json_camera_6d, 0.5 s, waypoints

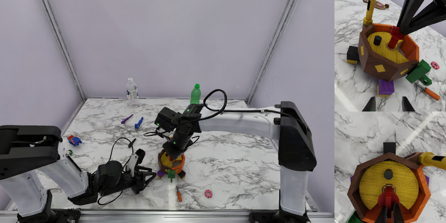R 24 172 654, -18 62 76, 72 -44 54, 5. L -64 247 641, 80 -2 60, 59 19 -79, 33. Camera 659, 1 -77 -64
{"right": {"position": [0.024, 0.172, 0.654], "rotation": [-0.672, -0.643, 0.366, 0.717, -0.443, 0.538], "gripper": 0.005}, "left": {"position": [-0.064, 0.247, 0.641], "rotation": [0.092, -0.982, -0.164, 0.590, 0.186, -0.786], "gripper": 0.033}}

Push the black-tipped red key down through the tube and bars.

{"right": {"position": [0.023, 0.185, 0.665], "rotation": [-0.680, -0.644, 0.351, 0.707, -0.448, 0.547], "gripper": 0.000}, "left": {"position": [-0.064, 0.246, 0.640], "rotation": [0.084, -0.983, -0.165, 0.595, 0.183, -0.783], "gripper": 0.034}}
